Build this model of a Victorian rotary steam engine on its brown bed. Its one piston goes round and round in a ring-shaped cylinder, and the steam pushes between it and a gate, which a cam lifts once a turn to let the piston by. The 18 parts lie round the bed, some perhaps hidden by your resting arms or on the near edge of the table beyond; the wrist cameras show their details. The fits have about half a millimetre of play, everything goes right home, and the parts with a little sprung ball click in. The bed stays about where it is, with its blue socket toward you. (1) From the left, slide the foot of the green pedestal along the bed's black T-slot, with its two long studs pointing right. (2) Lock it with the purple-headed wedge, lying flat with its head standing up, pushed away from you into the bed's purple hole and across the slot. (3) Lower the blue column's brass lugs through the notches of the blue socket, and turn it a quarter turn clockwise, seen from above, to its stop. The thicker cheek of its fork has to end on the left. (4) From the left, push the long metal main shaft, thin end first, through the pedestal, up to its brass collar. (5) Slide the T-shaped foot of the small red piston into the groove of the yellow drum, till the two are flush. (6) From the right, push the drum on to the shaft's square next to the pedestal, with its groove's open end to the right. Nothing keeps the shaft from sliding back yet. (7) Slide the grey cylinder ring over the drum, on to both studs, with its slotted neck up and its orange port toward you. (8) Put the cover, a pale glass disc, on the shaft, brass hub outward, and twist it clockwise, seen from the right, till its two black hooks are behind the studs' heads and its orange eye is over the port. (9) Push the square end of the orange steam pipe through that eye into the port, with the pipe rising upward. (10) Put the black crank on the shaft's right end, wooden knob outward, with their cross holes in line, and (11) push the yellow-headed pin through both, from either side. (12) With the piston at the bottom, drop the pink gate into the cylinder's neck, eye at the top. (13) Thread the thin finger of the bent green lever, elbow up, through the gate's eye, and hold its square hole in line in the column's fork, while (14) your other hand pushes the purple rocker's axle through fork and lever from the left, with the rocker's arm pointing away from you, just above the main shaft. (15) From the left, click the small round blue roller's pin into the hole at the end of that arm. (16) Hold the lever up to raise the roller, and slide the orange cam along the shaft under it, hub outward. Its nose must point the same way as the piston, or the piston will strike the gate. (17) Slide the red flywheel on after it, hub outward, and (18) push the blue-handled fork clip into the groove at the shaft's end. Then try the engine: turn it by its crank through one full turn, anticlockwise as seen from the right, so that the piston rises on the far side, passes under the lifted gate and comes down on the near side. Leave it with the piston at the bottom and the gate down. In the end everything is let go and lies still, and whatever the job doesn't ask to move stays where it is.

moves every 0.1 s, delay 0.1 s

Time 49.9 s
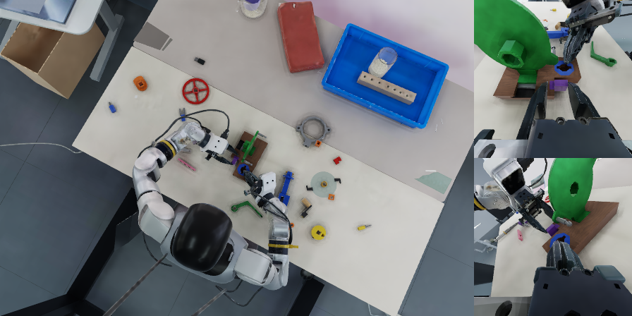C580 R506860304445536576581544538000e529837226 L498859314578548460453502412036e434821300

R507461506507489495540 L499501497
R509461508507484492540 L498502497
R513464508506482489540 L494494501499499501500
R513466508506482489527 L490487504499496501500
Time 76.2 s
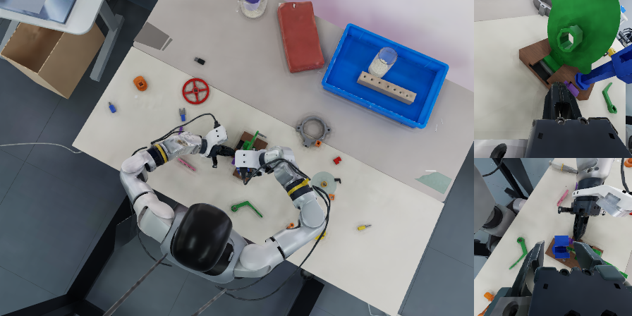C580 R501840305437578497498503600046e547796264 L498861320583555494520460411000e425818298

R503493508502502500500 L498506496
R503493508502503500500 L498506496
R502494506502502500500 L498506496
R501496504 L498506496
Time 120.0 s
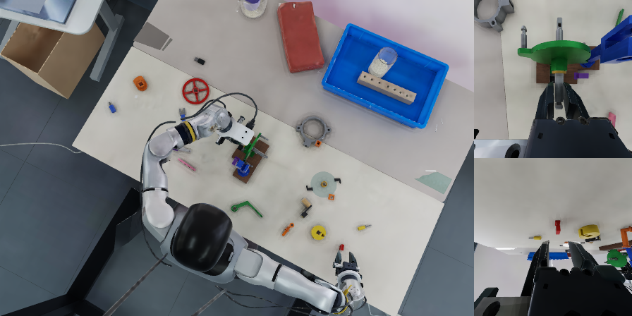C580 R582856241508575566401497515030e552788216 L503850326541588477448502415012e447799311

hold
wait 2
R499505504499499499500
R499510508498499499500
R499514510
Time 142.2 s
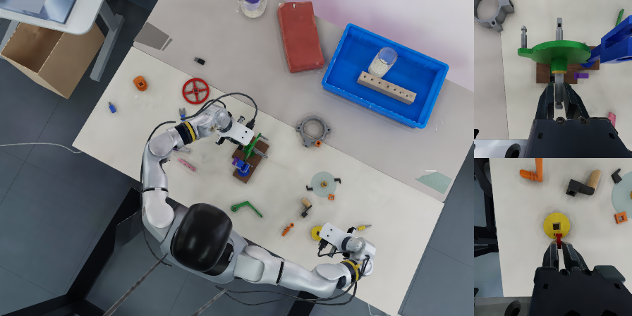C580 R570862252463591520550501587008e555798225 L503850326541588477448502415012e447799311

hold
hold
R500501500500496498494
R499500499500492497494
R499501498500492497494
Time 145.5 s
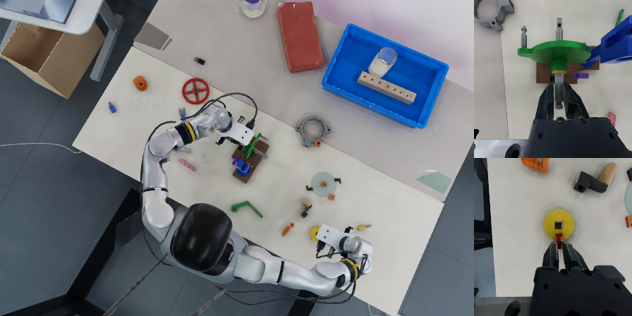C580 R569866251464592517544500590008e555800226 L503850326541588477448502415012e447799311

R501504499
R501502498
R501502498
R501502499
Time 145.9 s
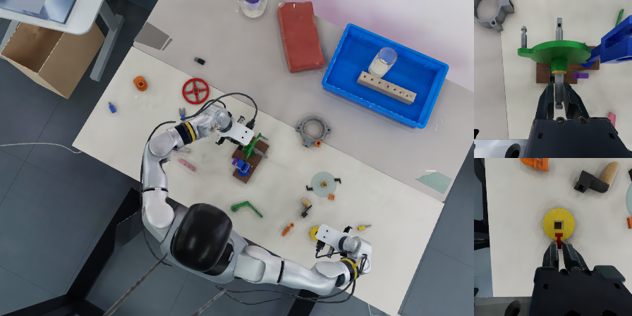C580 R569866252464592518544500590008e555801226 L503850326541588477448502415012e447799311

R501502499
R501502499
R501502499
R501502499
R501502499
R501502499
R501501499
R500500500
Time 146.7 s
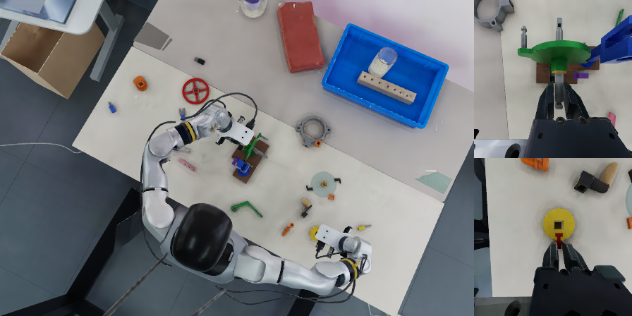C580 R569866252464592518543499590008e555801226 L503850326541588477448502415012e447799311

R500500500498501499514
R500500500499501499512
R500500500499500500508
R501498501
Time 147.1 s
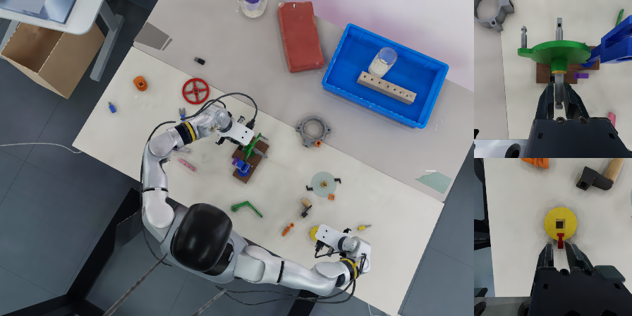C580 R569867251465592517545501590018e555800226 L503850326541588477448502415012e447799311

R501498501
R501498502
R504491501501499499500
R506483499502498498500
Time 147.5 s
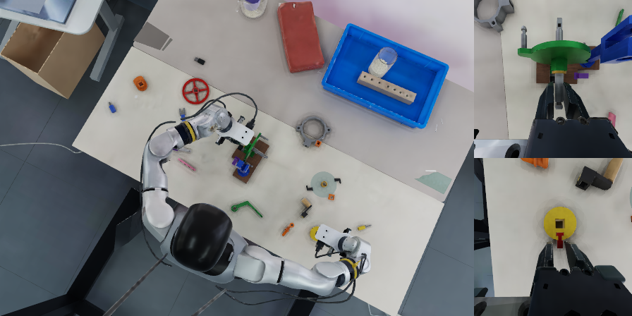C580 R569867251465592516544501590018e555800226 L503850326541588477448502415012e447799311

R508478498502497497500
R507476498502496498500
R500485501501492493540
R496491503500488487540
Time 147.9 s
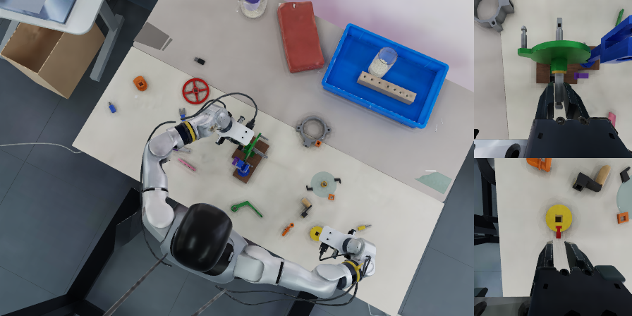C580 R572859250469593517541497591031e555794224 L503850326541588477448502415012e447799311

R491498501498485483537
R488503502497484483518
R489502503497484483507
R490501505498484482500
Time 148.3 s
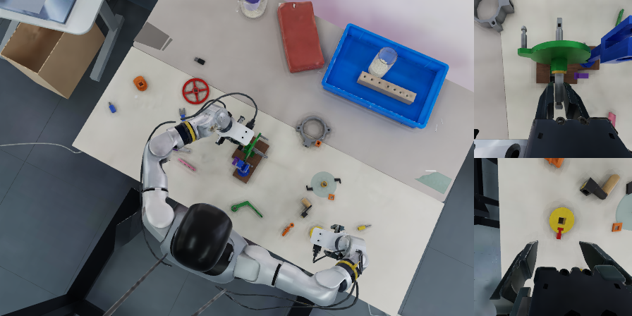C580 R569858250486598510524493597067e553785221 L503850326541588477448502415012e447799311

R491500505498484482500
R491500505499483481500
R492499506499483481500
R492499506499483481500
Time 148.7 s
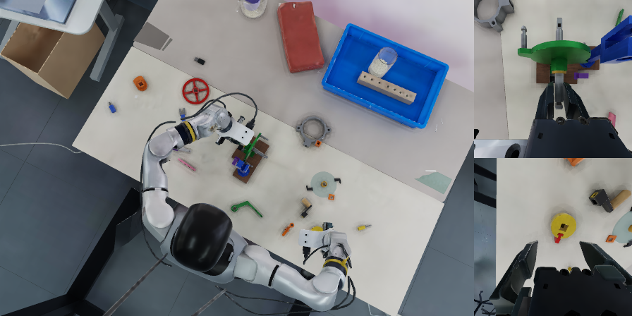C580 R567858251503600507507492599067e551781220 L503850326541588477448502415012e447799311

R494499504499489488500
R495499504499489489500
R495499503499489487500
R494499503499489488500
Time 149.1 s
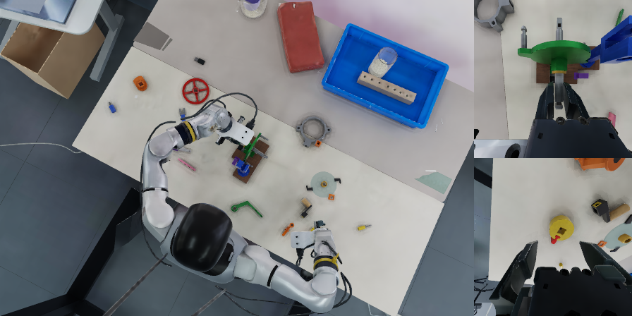C580 R564858253519598508491493599067e550779219 L503850326541588477448502415012e447799311

R494498503499489487500
R494498503499488487500
R494499503499489489500
R495500503500493494500
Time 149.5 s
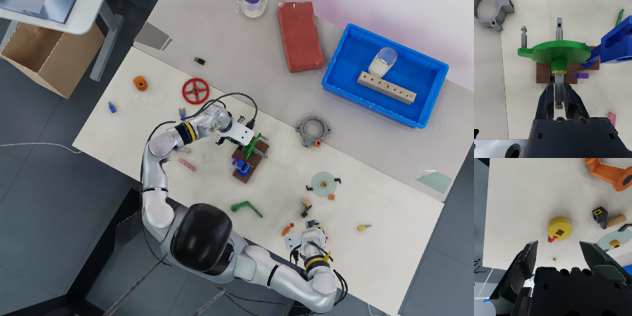C580 R563857254532594510478497598067e550779219 L503850326541588477448502415012e447799311

R497500502500496497500
R497501500
R497501500
R497501500
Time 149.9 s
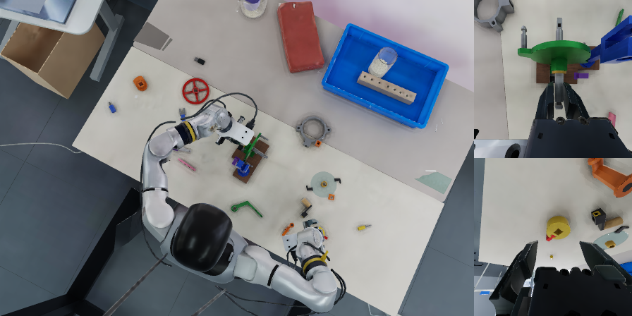C580 R563857254535593511476497597067e550780219 L503850326541588477448502415012e447799311

R497501500
R497501500
R498501500
hold
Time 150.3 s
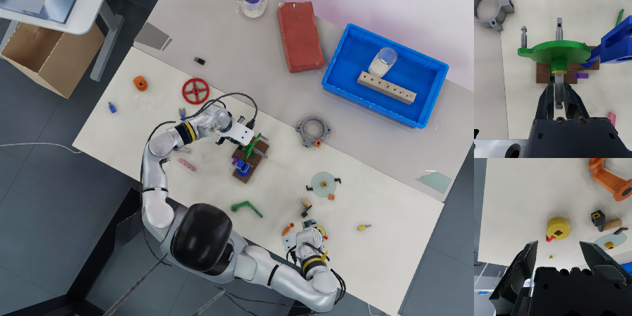C580 R562857254534593512475497597067e550780219 L503850326541588477448502415012e447799311

hold
hold
R501506501499500501500
R502512502498501503500
R504515502
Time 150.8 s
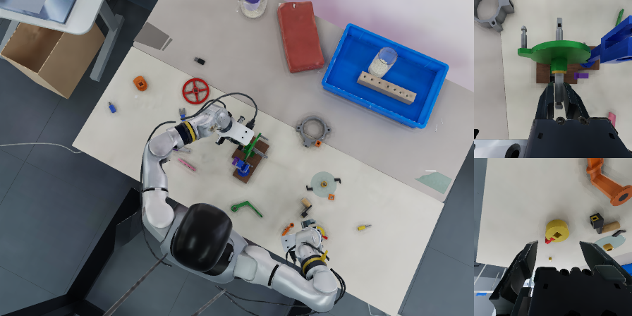C580 R561860255532594511474497597067e551782220 L503850326541588477448502415012e447799311

R507512500
R506509500
R505505500
R505505501
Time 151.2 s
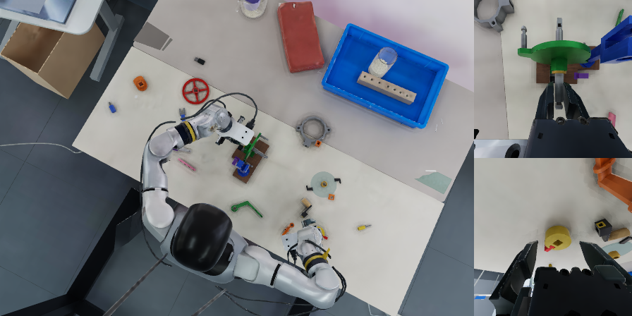C580 R562863255531595509475499597067e553785221 L503850326541588477448502415012e447799311

R504506500
R504508500
R505507501
R505504501
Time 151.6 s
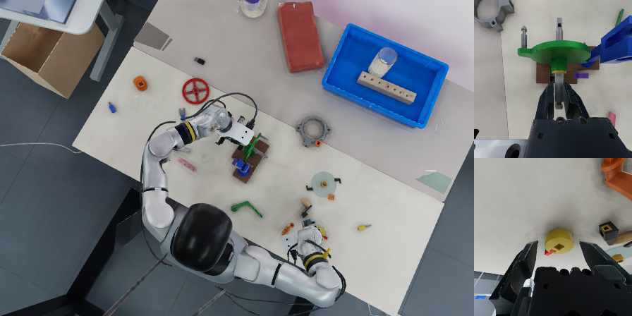C580 R563866254531595509475499597067e553787221 L503850326541588477448502415012e447799311

R504501501
R503500500
R502500500500500500460
R502500500500500500460
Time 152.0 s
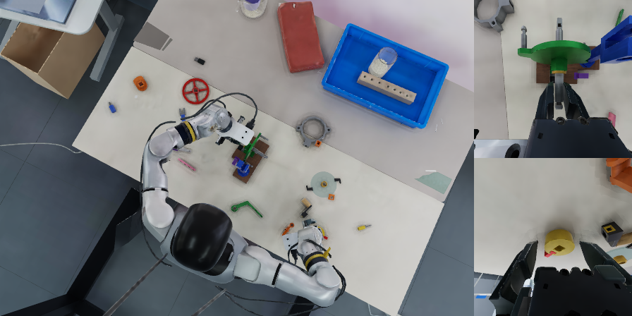C580 R563866254531595509475499597055e553788221 L503850326541588477448502415012e447799311

R502500501500500500460
R502499501501501500460
R501499501501501500460
R500499501501500500460
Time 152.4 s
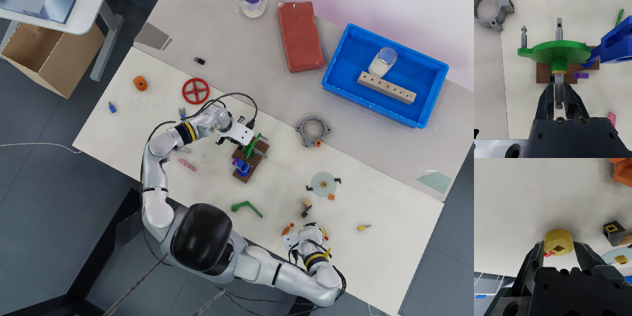C580 R564866255531595509475499597046e553788221 L503850326541588477448502415012e447799311

hold
hold
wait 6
R498478503500499501490
R497456507501497502490
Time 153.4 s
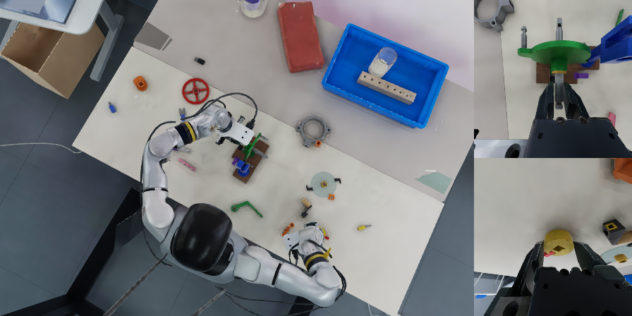C580 R564865255532594510475498597046e552785220 L503850326541588477448502415012e447799311

R490444518504491505490
R481448527506486509490
R477460535507482511490
R478467538507481511490
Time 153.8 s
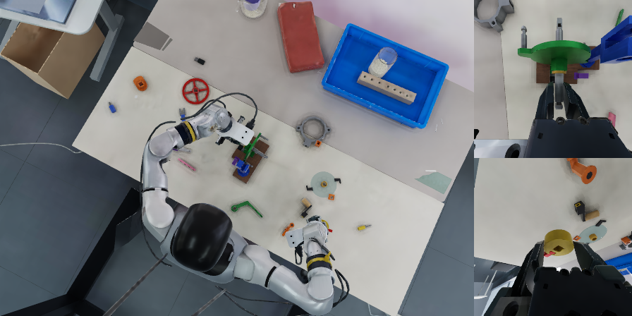C580 R562847261527595518465492594046e548776218 L503850326541588477448502415012e447799311

R487482525505487507490
R494490512503494504490
R500497503
R501498502
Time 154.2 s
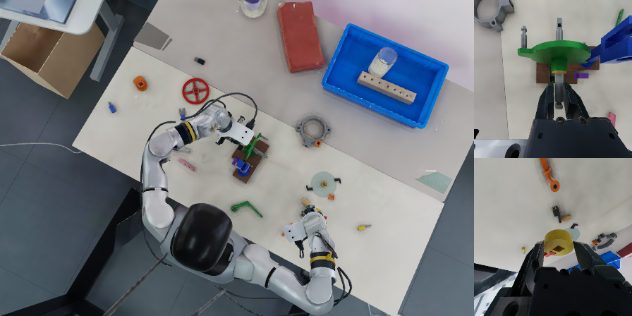C580 R557841268516596525454485587046e548775218 L503850326541588477448502415012e447799311

R502498502
R501498502
R501498502
R501499502
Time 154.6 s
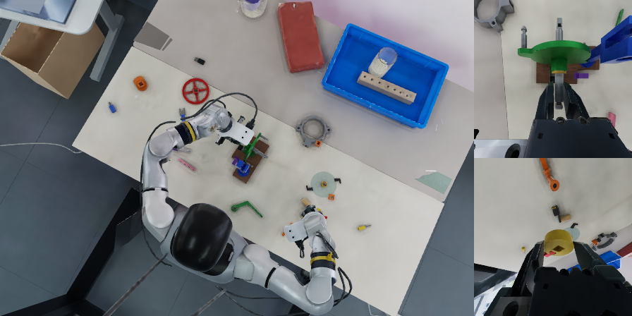C580 R557841269516595525454484587046e548775218 L503850326541588477448502415012e447799311

hold
hold
hold
hold
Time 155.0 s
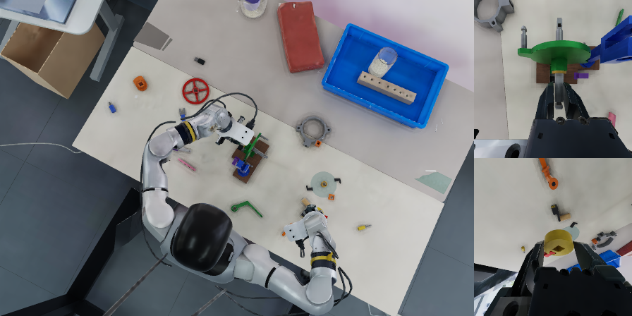C580 R558841269516595526454484587046e548776218 L503850326541588477448502415012e447799311

R498501502500500502490e502502501
R493503509502500506490e505506504
R485504518504501513490e509512508
R476505528507502520490e513519512
R469503536510503527490e515525515
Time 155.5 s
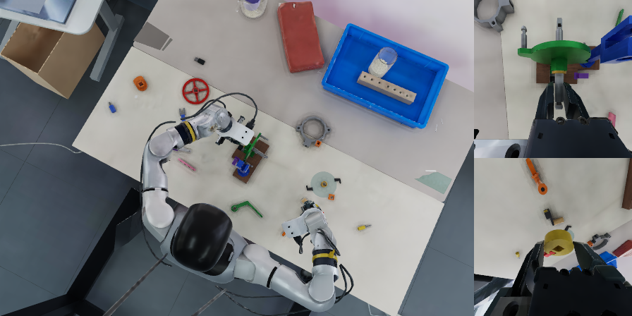C580 R553842275503595530457474586046e551780221 L503850326541588477448502415012e447799311

R463500541511504533490e514531518
R459493546514504538490e513536519
R458480552517505541490e510540520
R462470552518506543490e506539520
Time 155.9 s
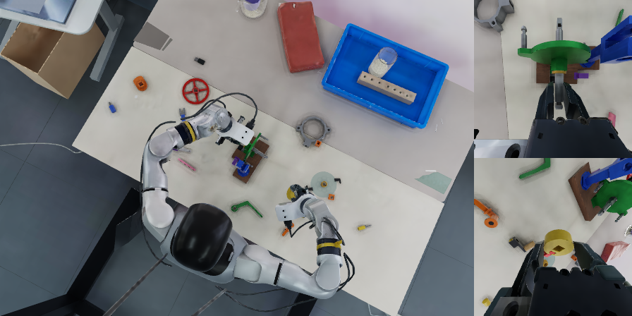C580 R538843290465583543479448583046e555792227 L503850326541588477448502415012e447799311

R467465548517507544490e501539520
R476462542517508543490e498537518
R484462536516508540490e495533515
R492464529514508534490e494528512
